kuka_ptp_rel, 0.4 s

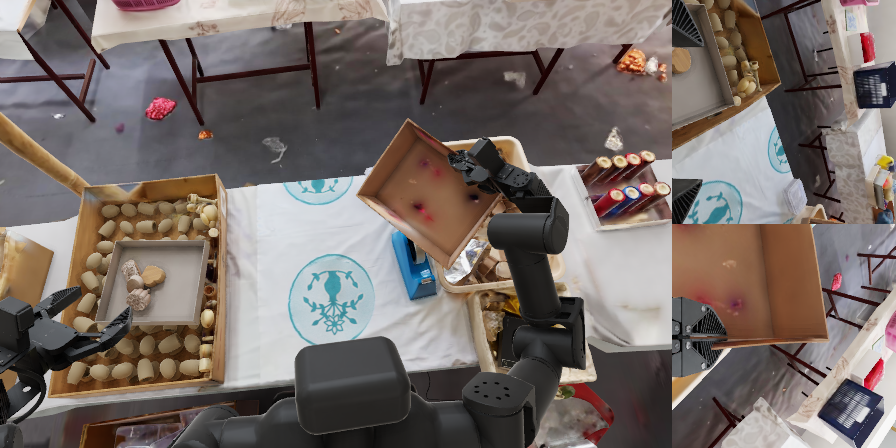R joints -34 -41 5 -114 11 62 65, 612 -304 327, 73 36 -59, 64 -68 37, 3. L joints 64 49 120 -136 84 75 -42, 267 435 434, 75 -31 -58, -39 -92 -1, 108. Camera 56 3 1185, 41 0 -91, -4 -100 -2

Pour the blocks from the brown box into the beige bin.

R: PTP_REL {A1 0.31, A2 4.38, A3 4.62, A4 -3.67, A5 -3.35, A6 6.25, A7 4.29}
R: GRIP(0.0)
